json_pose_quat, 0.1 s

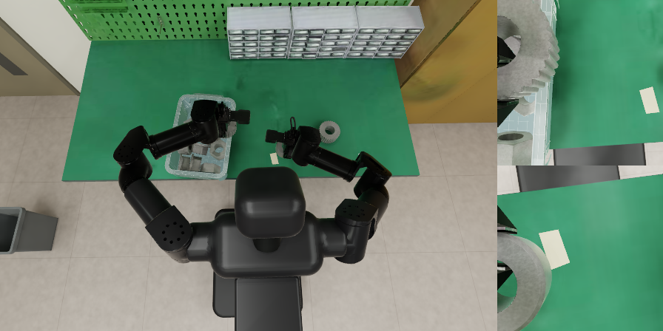R 412 -145 88, 3 15 -99, 98 -18 0, 31. L 474 141 212, 5 -9 -99, -99 9 -6, 34. Camera -34 40 1261, 32 0 -95, -3 -100 -1
{"right": {"position": [0.412, -0.145, 0.088], "rotation": [0.050, -0.767, -0.637, -0.059], "gripper": 0.031}, "left": {"position": [0.474, 0.141, 0.212], "rotation": [0.012, 0.672, -0.739, 0.050], "gripper": 0.034}}

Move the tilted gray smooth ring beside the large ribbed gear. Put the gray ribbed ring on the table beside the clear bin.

{"right": {"position": [0.408, -0.175, 0.088], "rotation": [0.049, -0.777, -0.624, -0.060], "gripper": 0.016}, "left": {"position": [0.468, 0.112, 0.212], "rotation": [0.016, 0.652, -0.757, 0.047], "gripper": 0.016}}
